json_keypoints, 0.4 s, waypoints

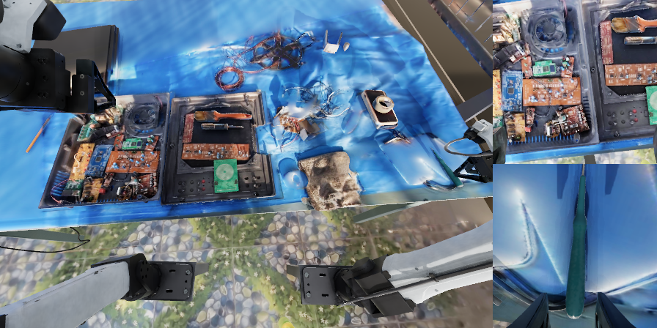R 272 -568 49, 15 4 -99, 32 -95 1, 33. L 273 271 301, 46 0 -89, -2 -100 -1, 98. Camera 53 -1 547, 42 1 -91, 2 -100 -1
{"right": {"points": [253.8, -572.5, 167.4, 263.4, -542.5, 48.6, 280.1, -592.9, 49.1]}, "left": {"points": [218.6, 270.7, 408.0, 272.4, 212.0, 300.6, 274.2, 329.7, 301.7]}}

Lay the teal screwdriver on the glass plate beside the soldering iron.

{"right": {"points": [244.4, -574.0, 139.6, 254.5, -542.2, 21.2, 267.0, -595.3, 20.6]}, "left": {"points": [218.6, 270.7, 407.9, 272.4, 211.7, 300.6, 274.2, 329.9, 301.6]}}
